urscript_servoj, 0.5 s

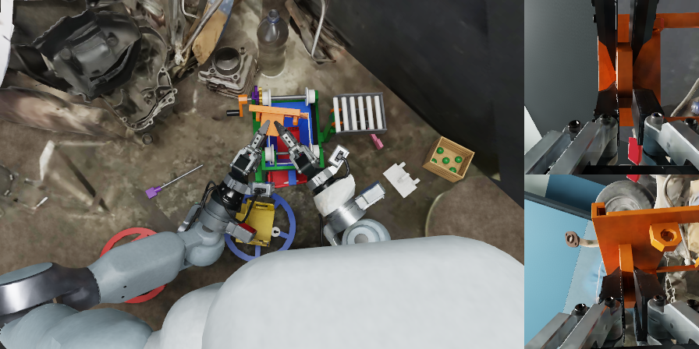R joints -88 64 0 109 79 13 -20, 384 -11 375, 85 52 8, 25 -27 -93, 10. L joints 47 -48 54 -89 42 23 -65, 389 11 371, 75 -55 37, 26 -27 -93, 10. Camera 104 48 1194, 22 -2 -98, -9 -100 0
servoj([-1.5398, 1.1141, -0.0051, 1.8942, 1.3816, 0.2228, -0.3511]) # right
rq_move(230) # right
servoj([0.8170, -0.8419, 0.9362, -1.5585, 0.7260, 0.3982, -1.1290]) # left
rq_move(230) # left

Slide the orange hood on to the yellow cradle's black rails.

servoj([-1.5351, 1.1110, -0.0059, 1.8895, 1.3855, 0.2146, -0.3552]) # right
rq_move(255) # right
servoj([0.8177, -0.8450, 0.9341, -1.5562, 0.7218, 0.3933, -1.1351]) # left
rq_move(165) # left
